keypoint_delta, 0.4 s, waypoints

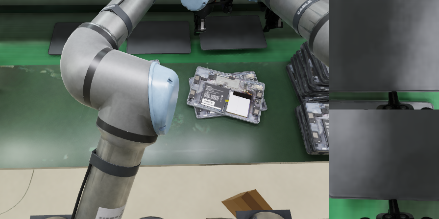R 412 697 667, 1 100 0, -6 0 100, 0. L 134 699 651, -1 100 0, 6 0 -100, 0. Camera 747, 1 91 41, 100 -1 0

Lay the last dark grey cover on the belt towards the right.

R511512504499500500499500500 L518513507501499494501499503
